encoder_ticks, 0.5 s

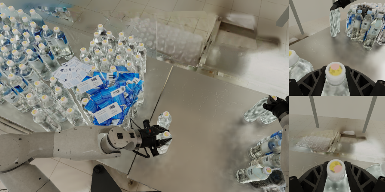R joints -133 -12 144 -83 76 38 7, 478 -625 229, 85 -15 -51, -18 -98 -1, 28. L joints 153 48 -154 -131 -103 12 7, 312 -121 226, 20 -84 -50, -97 -24 0, 29. Camera 70 -3 1061, 46 -3 -89, -2 -100 2
533,1914,3686,1101,2917,2475,2130,28,3792,2596,295,562,876,2185,2130,29

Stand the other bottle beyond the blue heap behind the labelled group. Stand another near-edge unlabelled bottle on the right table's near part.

531,1911,3686,1096,2913,2471,2129,51,3793,2593,297,562,879,2184,2130,51
